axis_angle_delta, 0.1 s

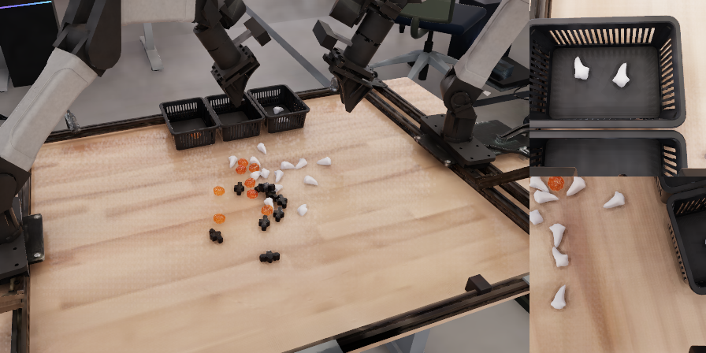R 116 -250 110, 12 44 -89, 97 -25 1, 35. L 272 -36 82, 2 -51 -86, -100 1 -3, 17. Camera -727 264 595, 77 -29 -57, -35 -94 0

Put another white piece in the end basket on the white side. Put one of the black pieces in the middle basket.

right position: -6.6 3.9 0.2; rotation: 0.27 -0.05 -0.96 15.8; gripper: 4.1
left position: 0.5 -0.1 -5.1; rotation: 0.49 0.49 0.72 4.0; gripper: 0.0
